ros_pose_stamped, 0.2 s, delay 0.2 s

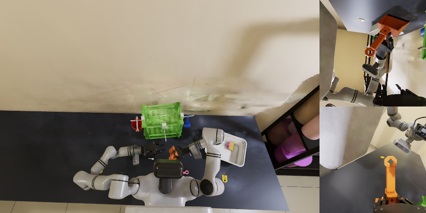R 237 -66 230, -19 82 -54, 80 45 40, 24. L 240 18 382, 15 -99 2, 98 14 -11, 29. Camera -126 14 1422, 54 2 -84, 3 -100 -1
right_pose: {position: {x: 0.2373, y: -0.0657, z: 0.2299}, orientation: {x: -0.362, y: -0.800, z: -0.380, w: 0.291}}
right_gripper: {position: 0.0239}
left_pose: {position: {x: 0.2400, y: 0.0184, z: 0.3818}, orientation: {x: 0.428, y: 0.556, z: -0.495, w: 0.512}}
left_gripper: {position: 0.0288}

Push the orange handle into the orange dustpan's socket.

right_pose: {position: {x: 0.2428, y: -0.0500, z: 0.1867}, orientation: {x: -0.202, y: -0.848, z: -0.448, w: 0.199}}
right_gripper: {position: 0.0004}
left_pose: {position: {x: 0.2399, y: 0.0182, z: 0.3817}, orientation: {x: 0.427, y: 0.556, z: -0.495, w: 0.513}}
left_gripper: {position: 0.0285}
